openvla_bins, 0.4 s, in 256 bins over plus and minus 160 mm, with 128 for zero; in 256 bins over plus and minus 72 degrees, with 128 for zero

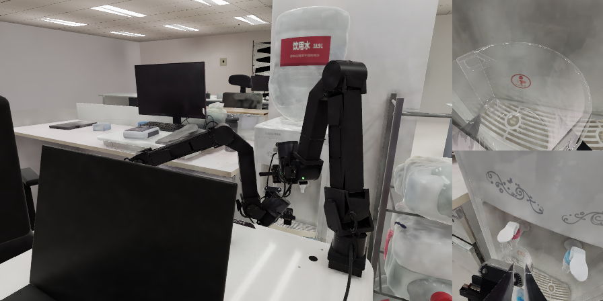R 197 84 939, 9 13 99, 100 -2 -9, 10. L 185 240 1055, 31 12 94, 94 9 -32, 73. Camera 374, 0 -97 -25

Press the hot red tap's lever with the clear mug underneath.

152 124 102 128 129 129 26 127 128 126 128 131 128 179
